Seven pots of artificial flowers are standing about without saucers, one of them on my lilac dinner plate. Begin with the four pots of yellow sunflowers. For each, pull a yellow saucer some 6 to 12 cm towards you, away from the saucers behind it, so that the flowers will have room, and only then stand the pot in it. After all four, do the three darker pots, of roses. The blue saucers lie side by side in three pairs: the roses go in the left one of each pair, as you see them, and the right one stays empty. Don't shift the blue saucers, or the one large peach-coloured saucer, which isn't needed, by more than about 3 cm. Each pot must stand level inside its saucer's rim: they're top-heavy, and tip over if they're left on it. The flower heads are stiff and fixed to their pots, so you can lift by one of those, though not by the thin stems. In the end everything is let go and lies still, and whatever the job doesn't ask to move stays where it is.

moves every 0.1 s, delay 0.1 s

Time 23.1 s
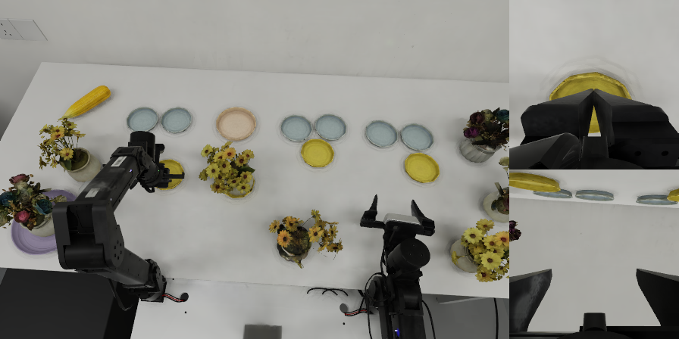C562 R595690330521514597402506520088 L429712352501597523400501501000

L477459501509487499514
L466460498512482499508
L459464497514479500517
L459467498515478500511
L459469499515477500522
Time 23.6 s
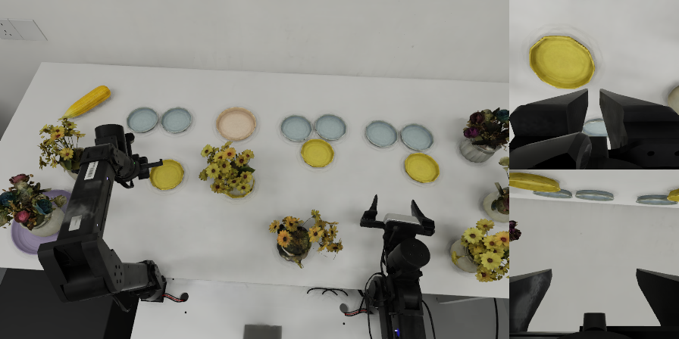C562 R595690330521514597402506520088 L414695351494592538403504475018

L459470500516477501516
L458471501516477502523
L456472501516477503516
L453474502515477503517
L450473502514477504509
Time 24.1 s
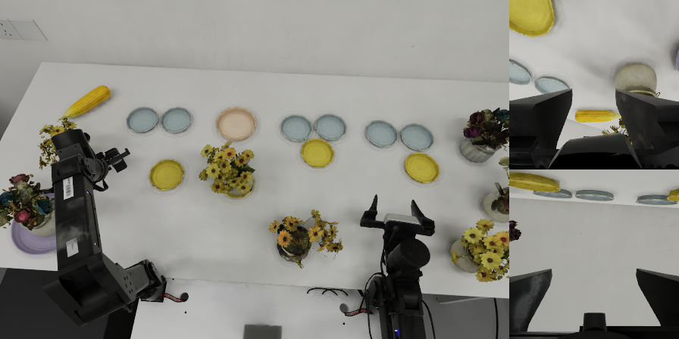C562 R595690330521514597402506520088 L395684350477583551418512444050

L452477504512479505505
L455482505510482505500
L463490507508486504500
L468495509507489504500
L480496508505494503500
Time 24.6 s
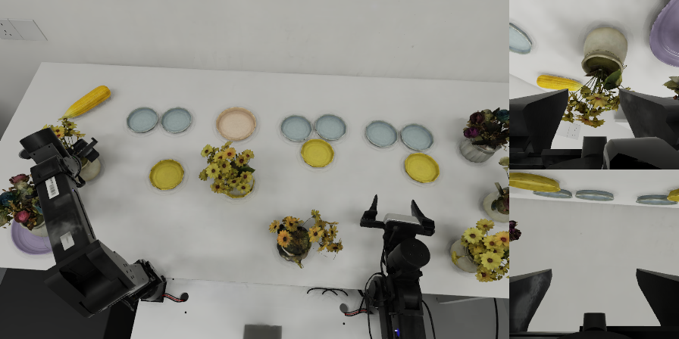C562 R595690330521514597402506520088 L378680352462575554434518427055

L489495505503496503500
L495494503502498503500
L495494503502498502500
L495494503502499502500
L495494503502499502500
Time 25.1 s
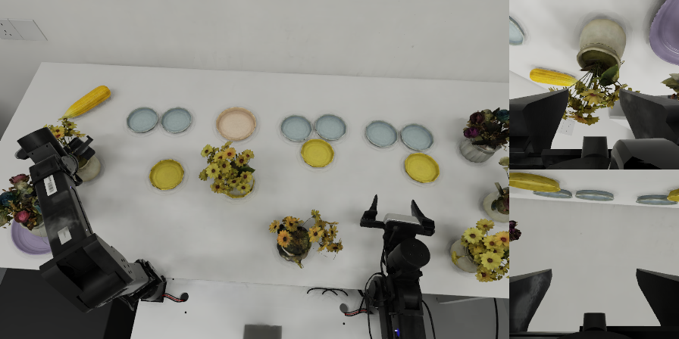C562 R595690330521514597402506520088 L376680353460574554435519426055

L496496502
L497497501
L498499500
hold
hold
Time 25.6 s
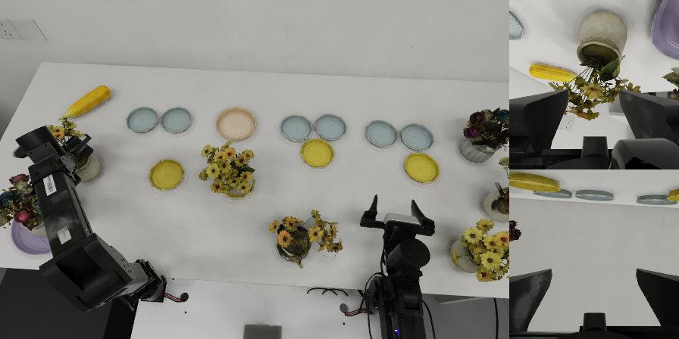C562 R595690330521514597402506520088 L375679353459573555436519426055

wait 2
L495510508
L489520515500499500500
L487524518
L487521517
L492511511
